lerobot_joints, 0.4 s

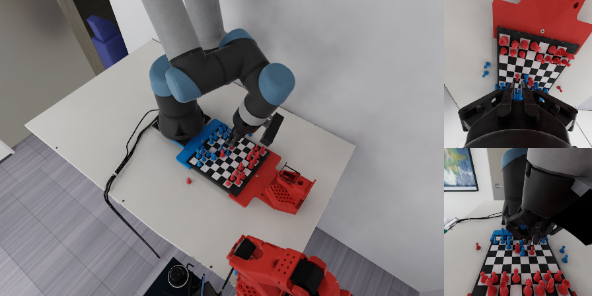R joints -202 -109 154 -117 -100 -30, 182 26 71, -34 -5 -94, 16 -99 -1, 16. Camera 434 -363 720, -33 44 -83, 81 58 -1
{"j1.pos": -201.6, "j2.pos": -109.0, "j3.pos": 154.0, "j4.pos": -117.3, "j5.pos": -100.0, "j6.pos": -29.5, "grip.pos": 19}

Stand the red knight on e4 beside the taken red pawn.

{"j1.pos": -220.6, "j2.pos": -107.4, "j3.pos": 151.0, "j4.pos": -107.6, "j5.pos": -94.5, "j6.pos": -12.3, "grip.pos": 19}
